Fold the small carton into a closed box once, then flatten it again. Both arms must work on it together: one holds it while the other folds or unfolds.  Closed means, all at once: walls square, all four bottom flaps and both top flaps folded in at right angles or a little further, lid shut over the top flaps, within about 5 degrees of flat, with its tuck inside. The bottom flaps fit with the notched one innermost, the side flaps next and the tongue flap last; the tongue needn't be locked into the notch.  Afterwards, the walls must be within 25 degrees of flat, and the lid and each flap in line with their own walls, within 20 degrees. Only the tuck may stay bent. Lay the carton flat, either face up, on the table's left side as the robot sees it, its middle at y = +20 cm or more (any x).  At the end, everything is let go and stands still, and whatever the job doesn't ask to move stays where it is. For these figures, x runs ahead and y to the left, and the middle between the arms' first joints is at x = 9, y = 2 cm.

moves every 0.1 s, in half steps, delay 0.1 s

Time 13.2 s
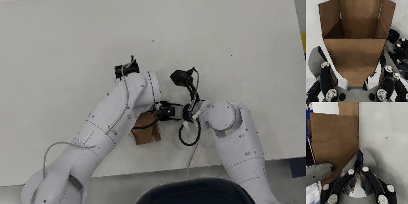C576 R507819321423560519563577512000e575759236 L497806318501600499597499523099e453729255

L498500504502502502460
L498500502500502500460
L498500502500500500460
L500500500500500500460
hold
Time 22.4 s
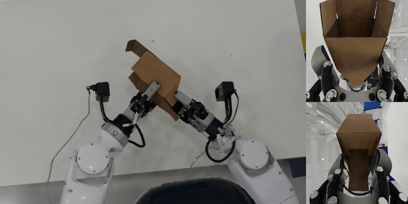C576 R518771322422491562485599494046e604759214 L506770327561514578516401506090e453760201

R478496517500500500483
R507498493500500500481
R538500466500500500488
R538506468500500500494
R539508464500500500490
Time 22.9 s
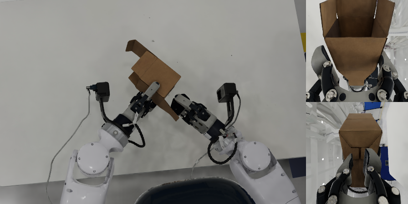C576 R521771319422492562485599494021e606758212 L506770327561514578516401506090e453760201

R546504455500500500491
R534508466498500500494
R503502458
R483492441
R484496454
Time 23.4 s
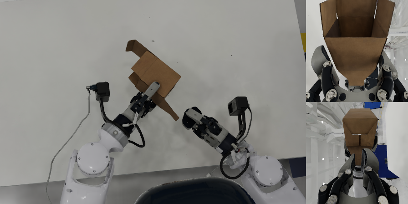C576 R525771308422491563485599495012e611756203 L506770327561514578516401506090e453760201

R471496458
R457492454
R463492461
R458492495
R443492517
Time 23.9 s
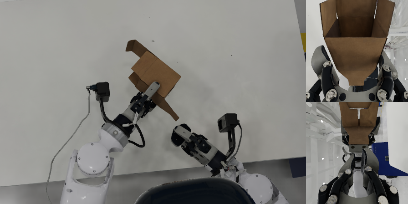C576 R517770300422492563485599494012e609755199 L506770327561514578516401506090e453760201

R473492539
R517500555
R535506557
R519504557
R507502555
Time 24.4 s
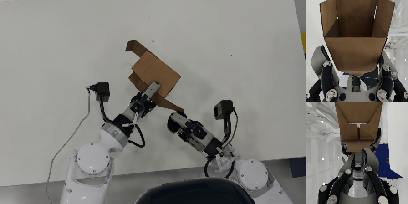C576 R517771311422492562485599494012e606758206 L506770327561514578516401506090e453760201

R502498549
R497498540
R494498532
R495496528
R495496522
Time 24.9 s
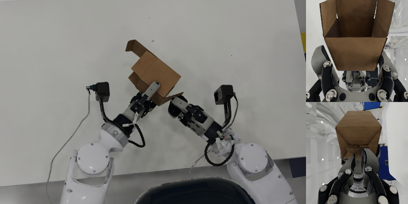C576 R517771320422492562485599494012e604760213 L506770327561514578516401506090e453760201

R494498517
R492498515
R492498515
R492496515
R492496513
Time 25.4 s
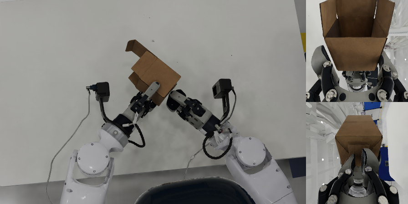C576 R516771324422492562485599494012e602760216 L506770327561514578516401506090e453760201

R495496507
R496496503
R498496502
R498496502
R498496502
R498496502
R498496502
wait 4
R512502485
R526502469
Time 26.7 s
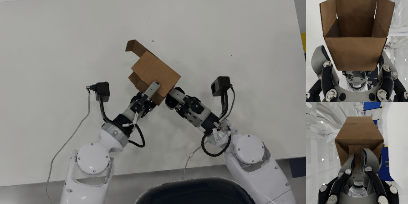C576 R516770324422491562484599495012e602760216 L507770327561514578516401506090e453760201

R535510460
R537514458
R537512460 L498500502526506533490
R539512463 L498500502554512569490
R539512464 L498500500564516583490
